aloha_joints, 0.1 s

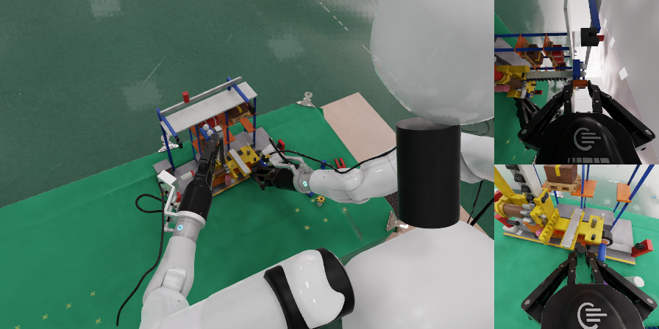R joints 72 -77 -108 69 -15 43 10, 555 8 48, 71 29 -64, 38 -93 0, 18. L joints -43 52 55 -49 -21 55 -24, 547 132 285, 80 -60 1, -1 0 100, 35. Camera -133 351 1196, 52 -24 -82, -42 -91 0
[-0.744, 0.903, 0.962, -0.850, -0.375, 0.968, -0.422, 0.36, 1.252, -1.352, -1.876, 1.210, -0.269, 0.751, 0.175, 0.18]

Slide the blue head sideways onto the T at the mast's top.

[-0.737, 0.894, 0.956, -0.892, -0.381, 0.932, -0.406, 0.00, 1.252, -1.352, -1.876, 1.210, -0.269, 0.751, 0.175, 0.12]
